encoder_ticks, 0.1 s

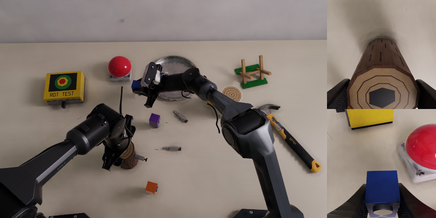R joints 19 143 -106 76 42 -104, 471 89 68, 21 82 -53, 97 -23 3, 28. L joints -38 95 -61 -3 62 -105, 228 126 116, -1 -1 -100, 94 -35 0, 70. Camera 1 1 876, 43 0 -90, -2 -100 0
2260,3674,845,2908,2524,859,28,1621,3130,1354,2018,2750,857,70

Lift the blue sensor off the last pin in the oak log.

2257,3700,838,2941,2542,827,17,1621,3131,1362,2023,2742,859,50
